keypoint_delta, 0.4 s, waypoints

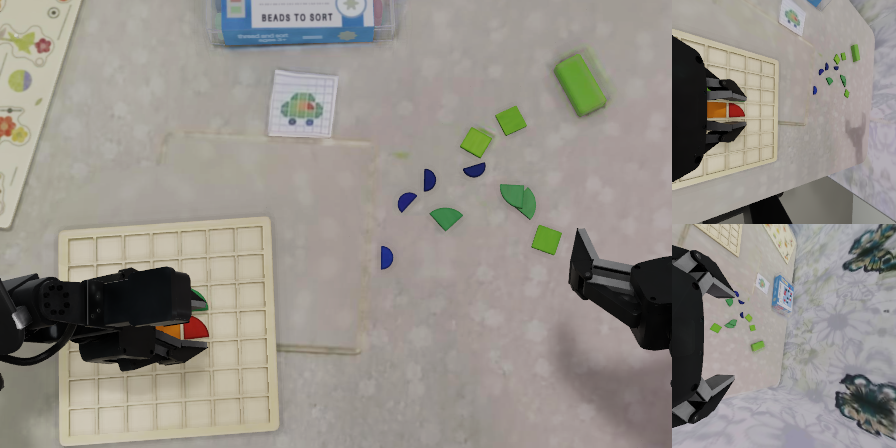R 256 860 202, -14 58 80, 99 1 16, 107. L -149 1055 137, 57 82 4, 6 0 -100, 35. Camera 1085, 0 97 22, 100 0 0

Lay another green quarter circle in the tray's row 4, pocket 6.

L500487501501500495501500504
